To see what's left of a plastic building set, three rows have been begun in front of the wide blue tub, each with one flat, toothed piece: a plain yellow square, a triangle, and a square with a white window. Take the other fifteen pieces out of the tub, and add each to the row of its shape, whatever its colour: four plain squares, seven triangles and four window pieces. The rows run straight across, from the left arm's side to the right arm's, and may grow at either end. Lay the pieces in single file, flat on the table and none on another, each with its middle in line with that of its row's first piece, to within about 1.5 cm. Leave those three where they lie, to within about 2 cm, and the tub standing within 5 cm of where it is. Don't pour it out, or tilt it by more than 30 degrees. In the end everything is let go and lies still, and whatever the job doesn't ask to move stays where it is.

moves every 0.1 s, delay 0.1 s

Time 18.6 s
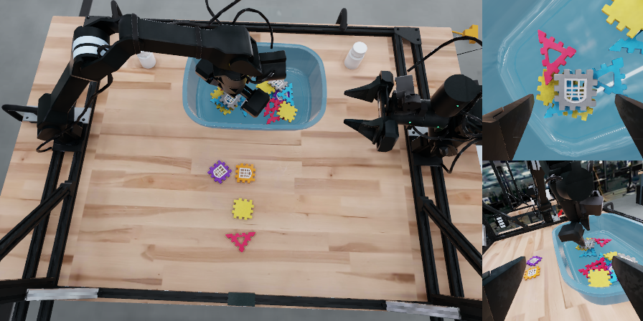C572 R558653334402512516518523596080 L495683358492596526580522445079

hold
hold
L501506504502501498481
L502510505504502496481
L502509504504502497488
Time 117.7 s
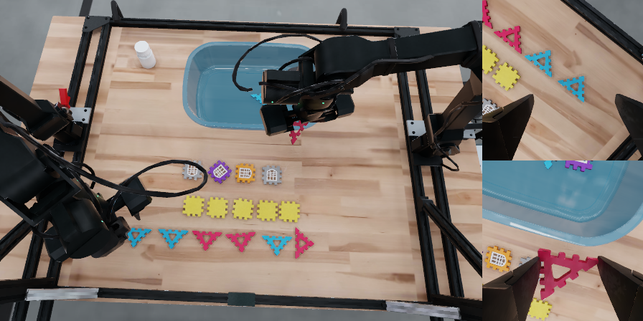C572 R536664325497599510595500531052 L442660267516597480419501441079

R511510467499491499500
R510512468499491499500
R511512468499491498500
R510512468498492498500
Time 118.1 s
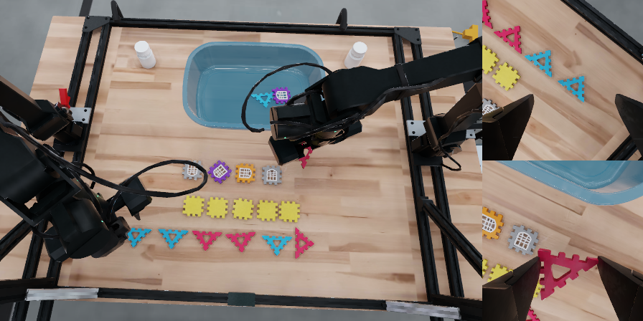C572 R540668312497600508590499543052 L442660267516597480419501441079

R510512468498492499500
R510512469498491499500
R511512469499491498500
R511513468499491498500
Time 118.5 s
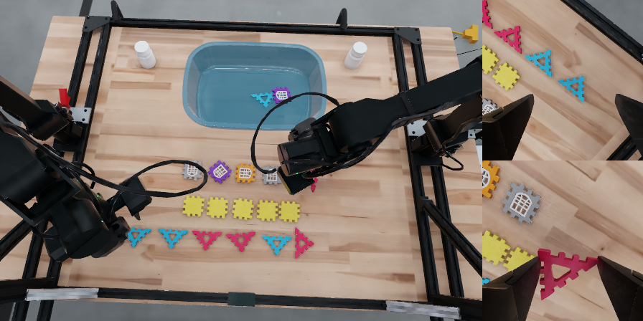C572 R544672300498600506584498554052 L442660267516597480419501441079

R510513468499491499500
R511513468499491499500
R511512469498492498500
R511512469498492498500
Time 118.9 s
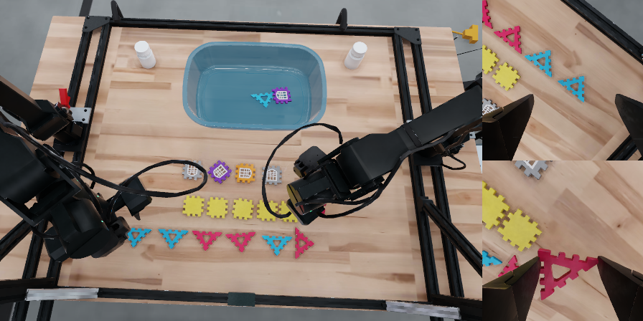C572 R549678287500600504577498564052 L442660267516597480419501441079

R510513469499491498500
R510512468499491499500
R510513468498491499500
R510515470498492499500
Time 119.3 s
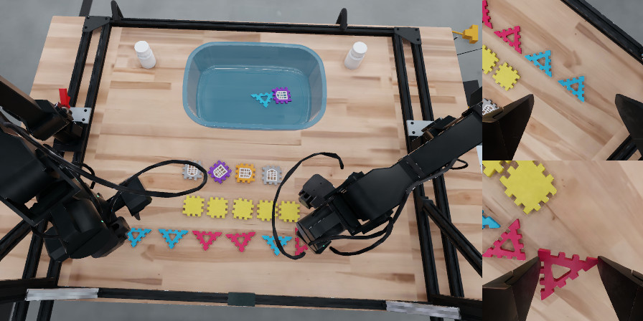C572 R553683275502600502569497573052 L442660267516597480419501441079

R508521474499495499500
R506525479
R503521489
R502515496
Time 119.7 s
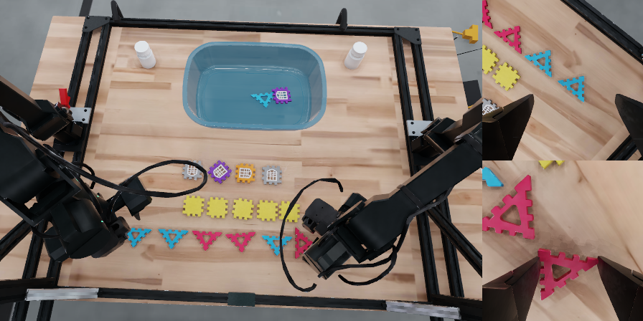C572 R555691266502600501566497575052 L442660267516597480419501441079

R500506500500500500515
R500501500500500500515
R500482501500499500511
R500465500500498500500
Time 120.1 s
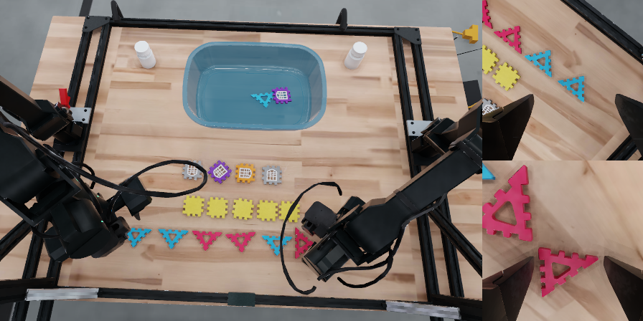C572 R555691266502600501566498576066 L442660267516597480419501441079

R497452511501491502514
R495449523502484503514
R490455537502481503509
R489463545502481503500
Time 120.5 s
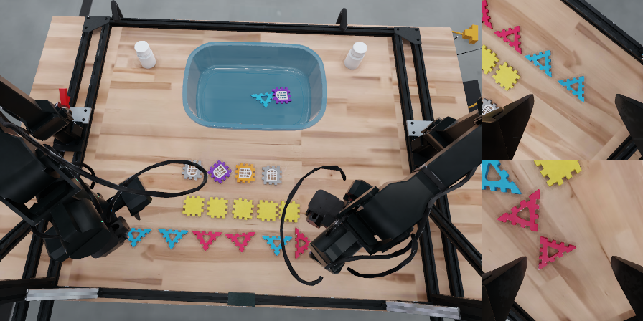C572 R553671274500600503551498586079 L442660267516597480419501441079

R488467549501482503500
R488467548501482503500
R487467548502481503500
R487466548502481503500
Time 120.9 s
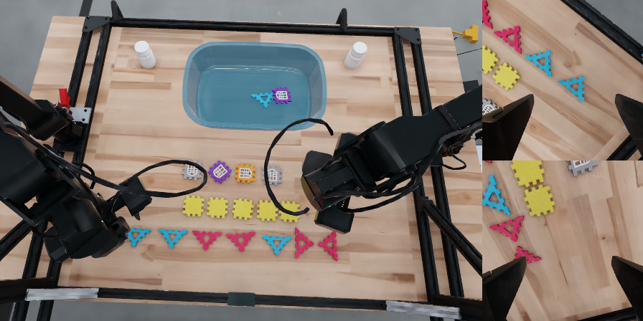C572 R548658294495600503528499596079 L442660267516597480419501441079

R488466548502481503500
R489467548502482503500
R488467548502482503500
R488466548502481503500
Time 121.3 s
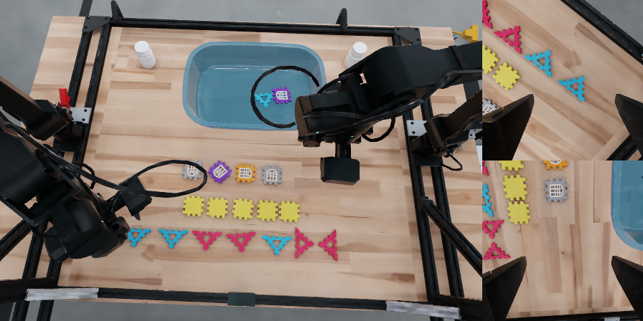C572 R543645313490599503502497600079 L442660267516597480419501441079

R493480529501489502500
R498494509500496501500
hold
hold
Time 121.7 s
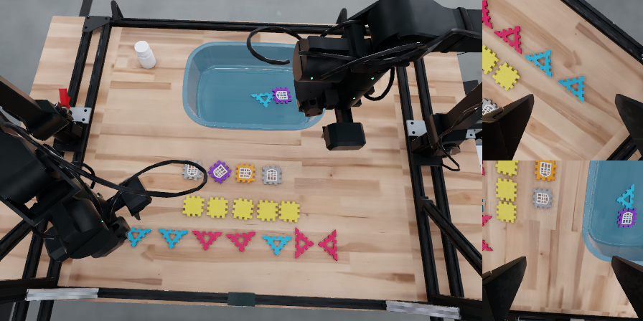C572 R541640320488599502492497600079 L442660267516597480419501441079

hold
hold
R495505505
R484521519500500498500
R472542538500499496500
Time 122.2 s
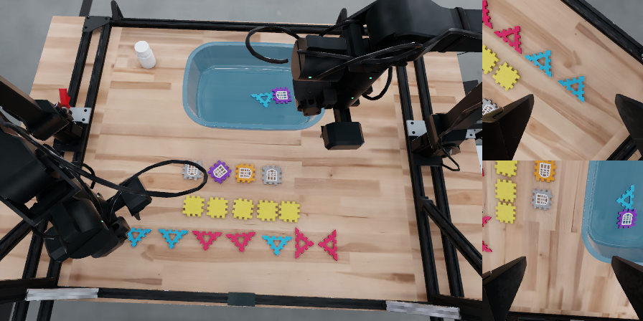C572 R539643323488599502492497600079 L442660267516597480419501441079

R468561556500498495500
R473573568500498495500
R484578572499498495500
R496574567498498495500
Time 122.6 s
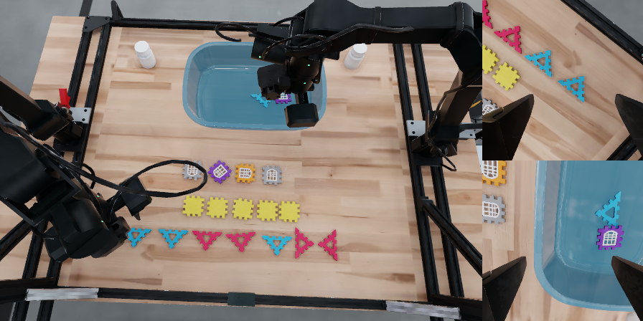C572 R528671348496600501490499599079 L442660267516597480419501441079

R504561554498498497500
R506539534499499498500
R502516513
R500503502
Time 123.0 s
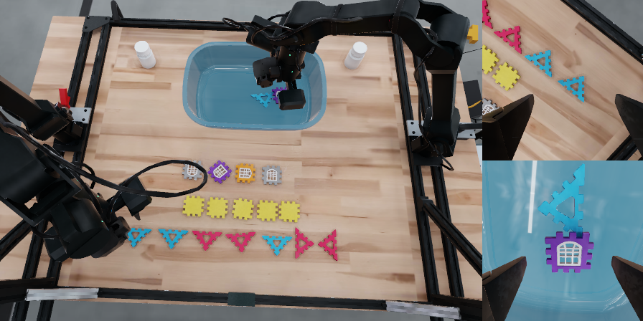C572 R530688364498600498488501599079 L442660267516597480419501441079

hold
hold
hold
hold
R500502500502500507481
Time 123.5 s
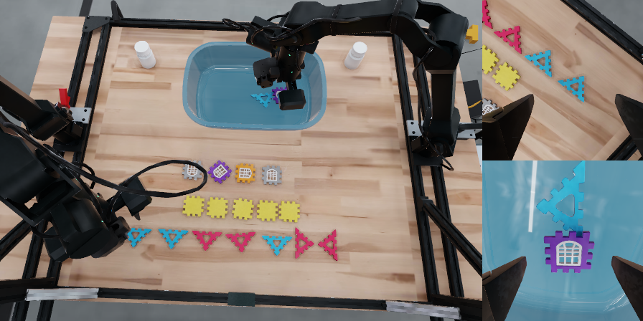C572 R530688363499600498488502599079 L442660267516597480419501441079

R501505500504500513481
R500510500503500510488
R499513500501500503500
R499509500
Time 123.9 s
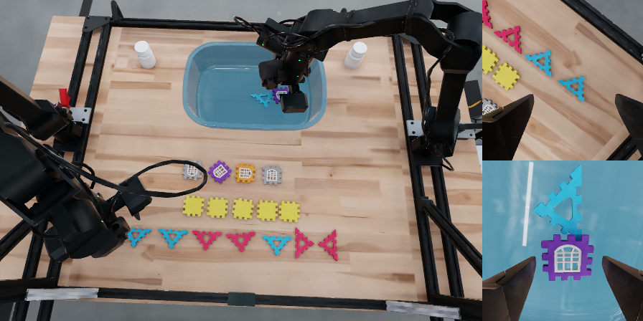C572 R530691364487599502489497599061 L442660267516597480419501441079

R501505500
R500502500500500500476
R500502499499500500476
R499501500500500500486
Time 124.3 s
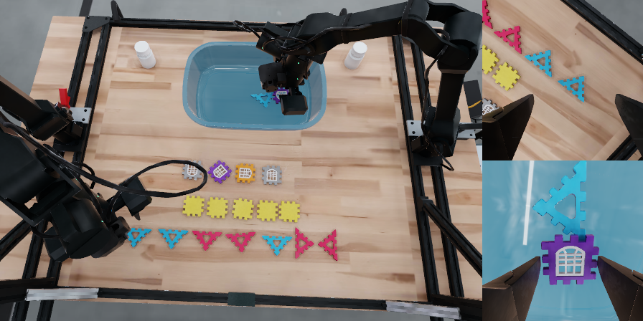C572 R530692363487599502488497599044 L442660267516597480419501441079

R500501500500500500494
R500501500500500500494
R500500500500500500494
R501482500500501499504
R501465500500502499500
R502451489500506496500
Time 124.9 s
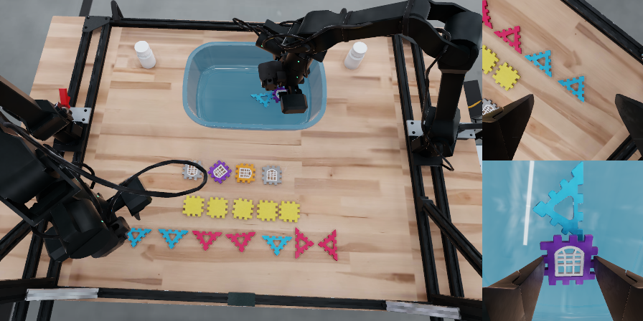C572 R530686363489599501489497599044 L442660267516597480419501441079

R504448477500509493500
R504454463501510493500
R506462455501511492500
R504480470500507495500
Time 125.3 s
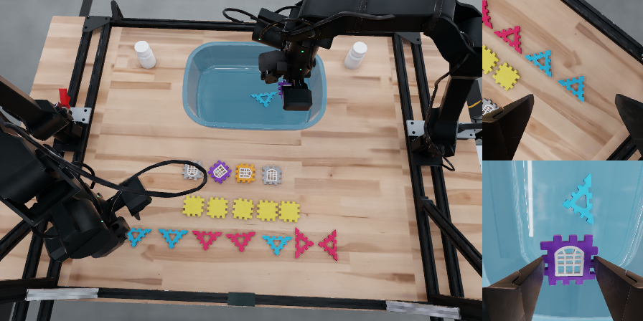C572 R531668351499600504502496600044 L442660267516597480419501441079

R501492490
hold
hold
hold
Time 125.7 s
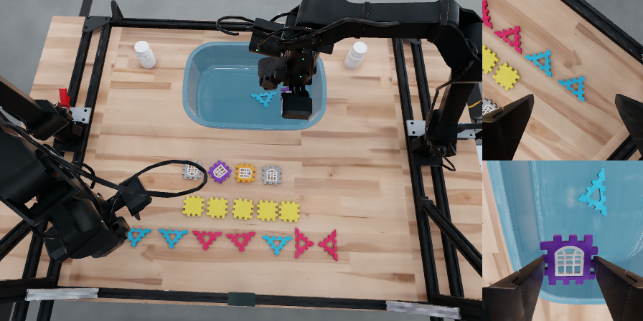C572 R532666348501600503504497600044 L442660267516597480419501441079

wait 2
R502500490500492500500
R504501478500484500500
R505501473500479499500
R504501474500479499500
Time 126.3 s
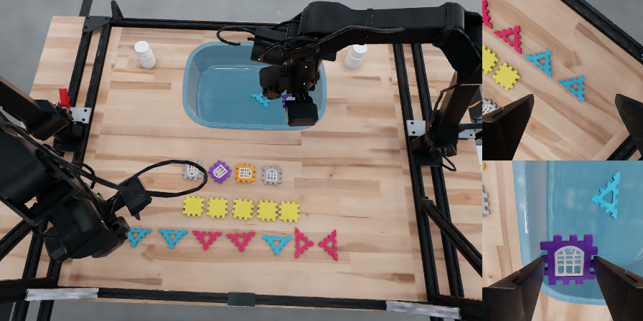C572 R533666341501600503487497599044 L442660267516597480419501441079

R504500474500480500500
R505501474500480500500
R505500474500479500500
R505500475500479500500
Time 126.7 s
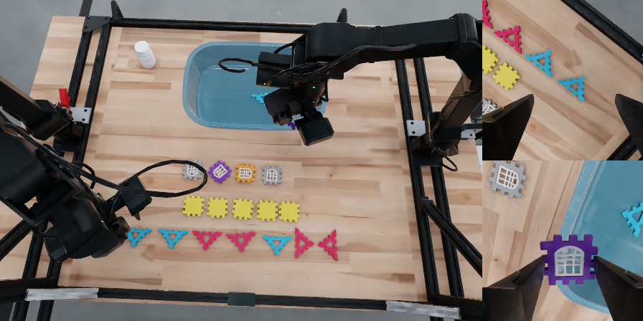C572 R535666331500600503460497592044 L442660267516597480419501441079

R505501474500480500500
R505503474500480499500
R505505475501480499500
R504507476501480500500
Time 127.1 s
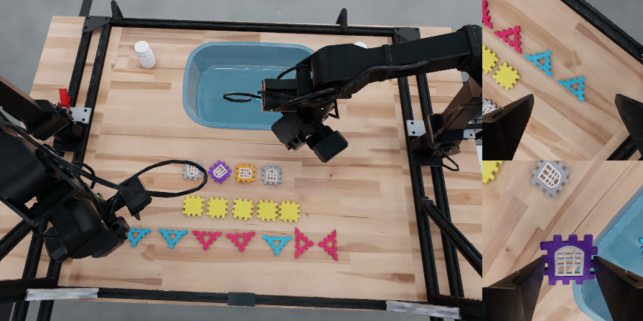C572 R537667321500600503436498576044 L442660267516597480419501441079

R504511477500479500500
R504514479500479500500
R504518482500480500500
R503521484500480500500
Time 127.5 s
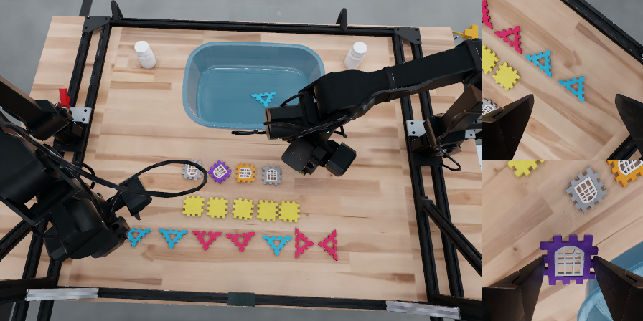C572 R538672313498600502417497555044 L442660267516597480419501441079

R502523487500479500500
R502524489501479500500
R502525491501480499500
R501525491500480499500
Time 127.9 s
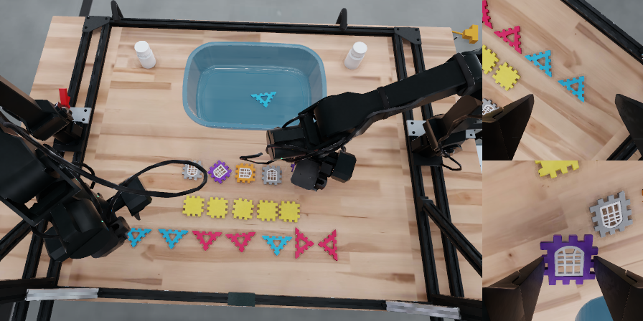C572 R539682308498600502405497530044 L442660267516597480419501441079

R501525493500480500500
R501526495500480500500
R501521498501488500500
R500514499500495500500
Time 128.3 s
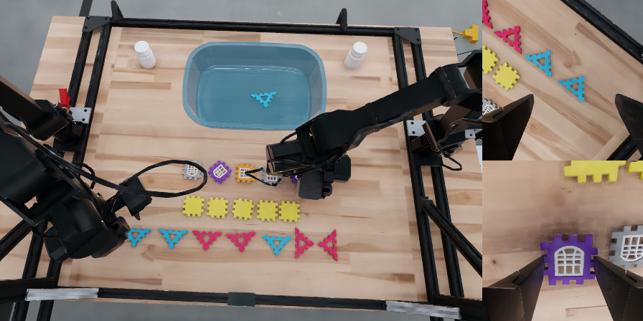C572 R539691306498600501400498504044 L442660267516597480419501441079

R500506500500500500517
R501502500500500500517
R501483500500501500512
R501465500500502500500
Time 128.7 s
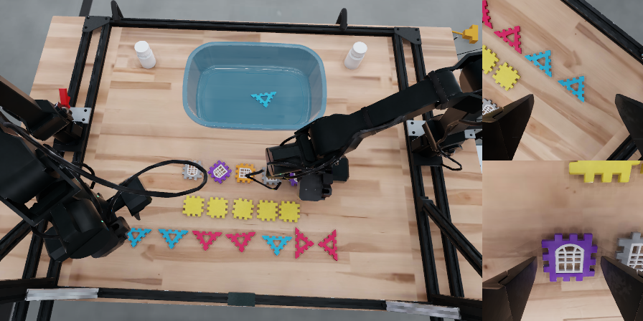C572 R539691306497600501400497505060 L442660267516597480419501441079

R498449505499509502520
R497445509498516504520
R494443517497519506513
R493444520497518506500
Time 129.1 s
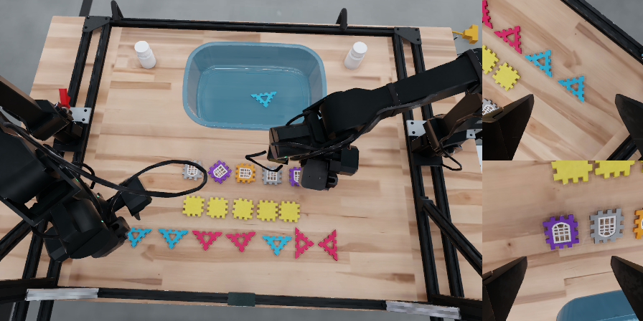C572 R538669309493600500403493524079 L442660267516597480419501441079

R492445523498518505500
R492446522498519505500
R492446522498519505500
R491445523497518505500
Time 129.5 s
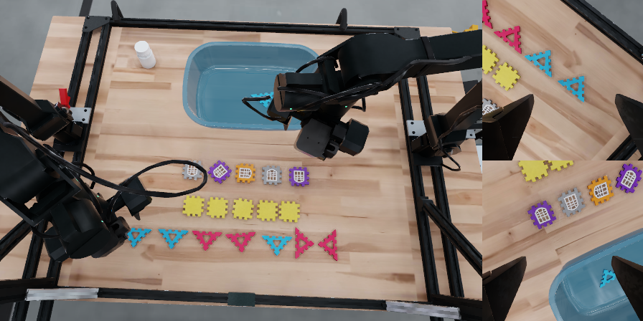C572 R534647318485599500413487547079 L442660267516597480419501441079

R495467514498511503500
R499490505500504501500
hold
hold
